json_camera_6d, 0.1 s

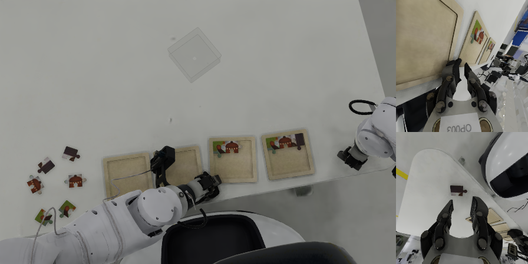R 362 48 1393, 0 23 97, -60 78 -18, 41. L 40 114 1389, 59 -22 78, 58 -56 -59, 6. Camera 1392, 0 -24 -97
{"right": {"position": [0.362, 0.048, 1.393], "rotation": [0.803, 0.580, -0.140, -0.596, 0.782, -0.183], "gripper": 0.041}, "left": {"position": [0.040, 0.114, 1.389], "rotation": [-0.568, -0.799, 0.199, 0.578, -0.559, -0.594], "gripper": 0.006}}

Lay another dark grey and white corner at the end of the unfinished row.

{"right": {"position": [0.373, 0.052, 1.396], "rotation": [0.793, 0.591, -0.149, -0.610, 0.773, -0.175], "gripper": 0.041}, "left": {"position": [0.040, 0.114, 1.389], "rotation": [-0.568, -0.799, 0.199, 0.578, -0.559, -0.595], "gripper": 0.008}}
